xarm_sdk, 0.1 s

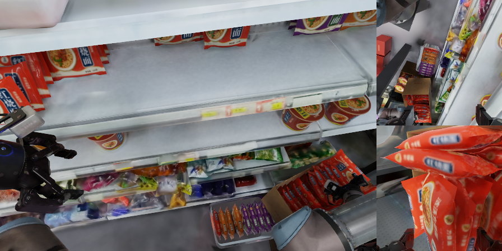R 442 -673 -487, 67 -35 -66, -32 67 -67, 87. L 212 255 102, 23 -44 -87, 89 46 0, 87. Camera 73 1 511, 54 7 -84, 6 -100 -4
right.set_servo_cartesian([442.0, -673.1, -487.0, -134.3, 19.4, -135.7])
right.set_gripper_position(848)
left.set_servo_cartesian([211.6, 255.0, 101.6, 179.9, 29.7, 117.4])
left.set_gripper_position(846)

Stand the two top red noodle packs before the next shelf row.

right.set_servo_cartesian([443.5, -675.5, -489.0, -134.3, 19.4, -135.7])
left.set_servo_cartesian([211.5, 254.9, 101.5, 179.9, 29.7, 117.4])
left.set_gripper_position(850)
